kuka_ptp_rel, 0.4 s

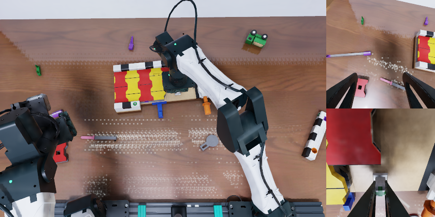R joints 33 141 126 -76 1 26, 404 -3 50, 0 -2 -100, 11 -99 2, 13. L joints 18 48 46 -43 0 0, 243 339 213, 68 25 -69, 33 -94 -1, 68. Camera 54 30 794, 35 2 -93, 0 -100 -2

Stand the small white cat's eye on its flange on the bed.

R: PTP_REL {A1 0.01, A2 0.25, A3 0.28, A4 -0.37, A5 -0.23, A6 0.49}
R: GRIP(44.3)
L: PTP_REL {A1 2.69, A2 4.27, A3 0.20, A4 -1.55, A5 -0.81, A6 3.97}
L: GRIP(84.5)
